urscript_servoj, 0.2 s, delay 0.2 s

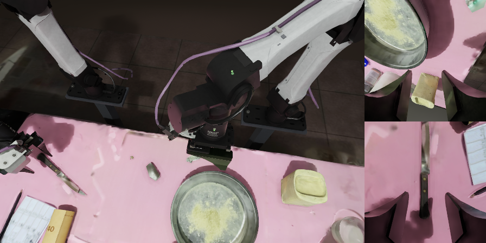R joints -22 94 59 -52 -37 -85, 289 -347 70, 25 54 -80, 90 -44 -1, 55. L joints -53 86 63 -56 -14 39, 211 137 120, 30 1 -95, -95 1 -30, 45. Camera 409 71 637, -48 -8 -87, -17 99 0
servoj([-0.3786, 1.6482, 1.0276, -0.9064, -0.6443, -1.4817]) # right
rq_move(94) # right
servoj([-0.9188, 1.5097, 1.0974, -0.9809, -0.2420, 0.6805]) # left
rq_move(124) # left

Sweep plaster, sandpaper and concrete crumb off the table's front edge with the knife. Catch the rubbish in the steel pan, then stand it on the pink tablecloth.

servoj([-0.3864, 1.6983, 0.9116, -0.7370, -0.6405, -1.4870]) # right
rq_move(126) # right
servoj([-0.8728, 1.5902, 1.0006, -0.7923, -0.2344, 0.7303]) # left
